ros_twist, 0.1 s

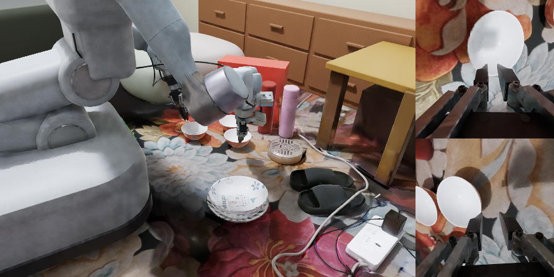R 437 -73 90, 19 33 -92, -46 -80 -38, 25. L 327 166 92, 13 -36 -92, 30 -87 39, 14. Camera -196 -949 758, 42 74 -53, 87 -49 0

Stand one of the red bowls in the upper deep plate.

right_twist: {linear: {x: 0.013, y: 0.025, z: -0.001}, angular: {x: 0.00, y: 0.00, z: 0.00}}
right_gripper: {position: 0.026}
left_twist: {linear: {x: 0.008, y: 0.030, z: -0.002}, angular: {x: 0.00, y: 0.00, z: 0.00}}
left_gripper: {position: 0.014}
